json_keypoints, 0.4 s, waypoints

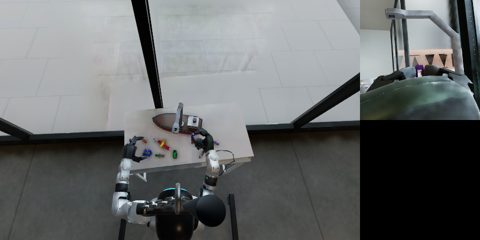R 347 -95 216, 33 84 43, 94 -33 -9, 13, tips -28 76 130, -23 90 127, -57 44 58. L 311 171 136, 27 -92 -27, 93 18 33, 89, tips 31 25 120, 31 128 126, 50 34 46. Camera 26 -8 1100, 42 -2 -91, -2 -100 1
{"right": {"points": [307.3, -195.2, 163.8, 332.0, -89.5, 217.5, 363.0, -100.3, 214.5], "thumb": [-28.0, 76.3, 129.6], "index": [-22.7, 90.0, 127.3], "middle": [-57.2, 43.9, 57.7]}, "left": {"points": [278.3, 281.8, 168.3, 361.6, 180.7, 154.2, 260.8, 161.3, 118.0], "thumb": [31.3, 25.4, 120.5], "index": [31.1, 127.7, 126.5], "middle": [49.7, 34.2, 46.3]}}

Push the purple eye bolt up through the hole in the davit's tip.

{"right": {"points": [305.2, -192.5, 157.6, 334.8, -95.0, 221.8, 353.6, -101.3, 219.6], "index": [-23.0, 90.8, 127.6]}, "left": {"points": [281.6, 271.7, 170.6, 356.3, 167.5, 154.0, 264.8, 150.1, 130.0], "thumb": [30.5, 29.3, 121.3], "index": [30.5, 123.9, 127.1]}}
